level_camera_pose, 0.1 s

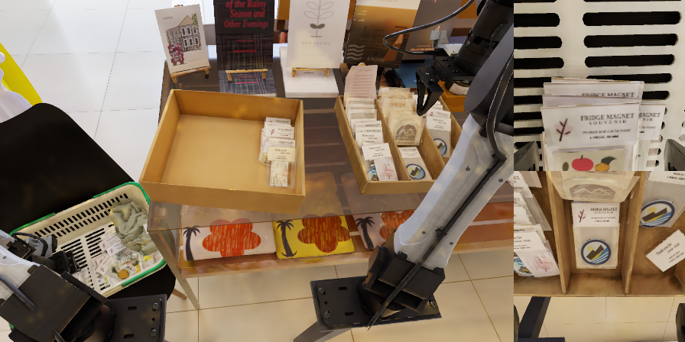R 383 405 437, 1 99 -12, 100 0 9, 97. L -512 915 248, 2 99 12, 87 -8 49, 75. Camera 572, 4 82 56, 100 -4 0
R596601359501599488600500509097 L372729312502599512587492549075

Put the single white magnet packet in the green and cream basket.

R596601359501599488600500509098 L372718312502599512587492549098
